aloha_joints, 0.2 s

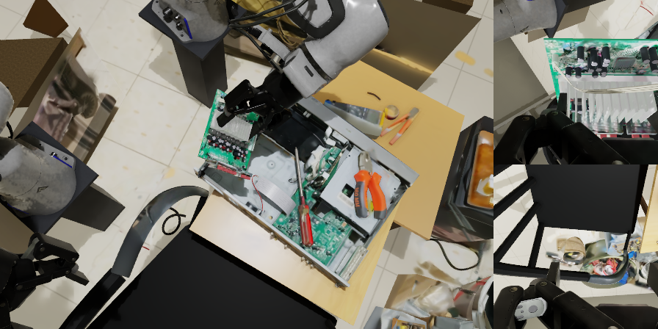R joints 14 -67 -20 -160 -24 122 10, 347 -361 385, 48 -2 -88, 3 100 -1, 89. L joints -92 -39 78 -151 -23 133 41, 326 38 213, -33 -75 -57, 53 35 -77, 77. Camera 526 -175 959, -17 22 -96, 79 61 0
[-1.604, -0.675, 1.367, -2.633, -0.409, 2.325, 0.724, 0.87, 0.248, -1.161, -0.346, -2.793, -0.418, 2.136, 0.172, 1.00]

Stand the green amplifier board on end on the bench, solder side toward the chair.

[-1.604, -0.647, 1.342, -2.618, -0.518, 2.320, 0.537, 0.41, 0.257, -1.156, -0.369, -2.784, -0.425, 2.144, 0.132, 0.99]
